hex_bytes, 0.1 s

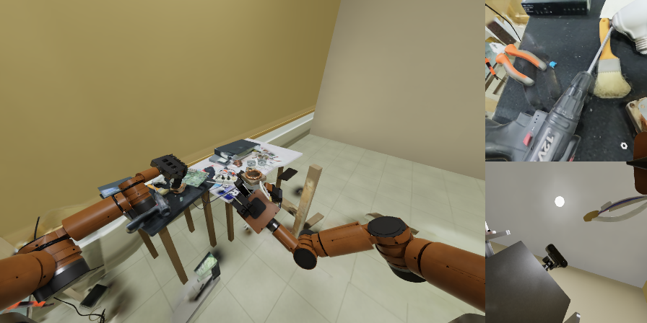R 44 355 421, 0 -93 -36, 99 6 -16, 60, tips -91 -69 153, -123 -146 147, -86 -150 149, -37 -90 42, -19 -109 35. L -397 593 720, -29 95 -5, -29 -4 96, 59, tips -93 69 154, -121 145 148, -87 153 150, -36 90 43, -18 109 35. Base. Camera 657, 0 53 85, 100 0 0

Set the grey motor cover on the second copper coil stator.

8008008008008008009D28008008008008008008008008008008008008008008007FC80080D800800800A0C800800800800800800800800800800800800800800800800800800
